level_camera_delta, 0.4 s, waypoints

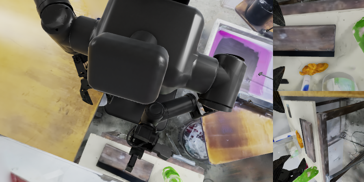R -165 827 99, 23 58 -78, 94 -35 1, 94. L -24 896 -148, -23 83 -51, -33 -56 -76, 86. Camera 990, 0 98 21, 100 0 0

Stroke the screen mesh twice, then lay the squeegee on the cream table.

done
